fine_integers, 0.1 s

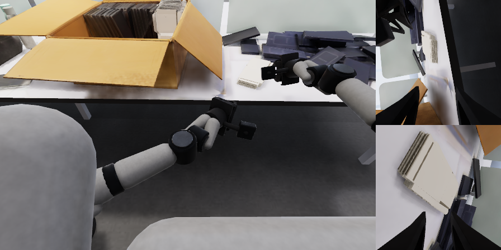R 711 -261 98, 80 23 -55, 53 15 83, 28. L 520 -72 76, 75 -59 -30, -24 18 -95, 41. Base. Camera 65 61 471, 70 1 -72, 0 -100 -1
71117,-26140,9830,14186,18785,10121,2822,52004,-7220,7623,-9672,19565,-14456,4113,0,0,0

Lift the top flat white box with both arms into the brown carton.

71116,-26139,9827,14186,18779,10120,2823,52002,-7227,7633,-9673,19562,-14461,4097,552,-838,76
